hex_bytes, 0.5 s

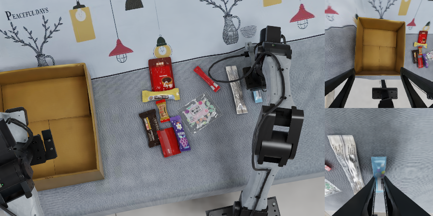R 283 1391 404, -2 100 -5, 98 2 18, 20. L -324 1119 185, -11 89 45, 98 1 22, 98. Camera 1419, 0 97 23, 100 0 0

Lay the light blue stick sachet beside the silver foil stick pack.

8028038A67FA80D808D35800800800800800800000
